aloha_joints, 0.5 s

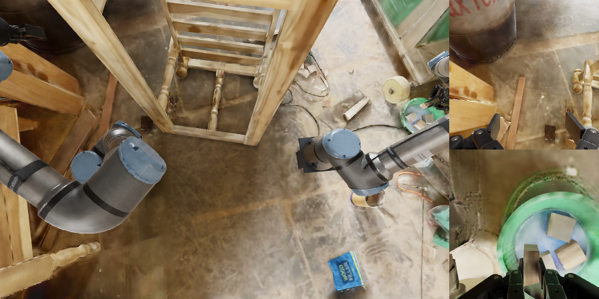R joints -150 -134 -93 -42 90 20, 214 -1100 102, 0 0 -100, -99 -17 0, 22. L joints -45 -54 -110 -85 70 41, 378 522 605, 48 -1 -88, 0 -100 2, 88. Camera -151 -25 1229, 20 -1 -98, -10 -100 -1
[-0.778, -0.943, -1.925, -1.492, 1.217, 0.717, 1.00, -2.622, -2.344, -1.631, -0.739, 1.569, 0.348, 0.25]

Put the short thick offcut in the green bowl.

[-0.778, -0.943, -1.925, -1.492, 1.217, 0.717, 1.00, -2.625, -2.375, -1.618, -0.724, 1.569, 0.353, 0.00]
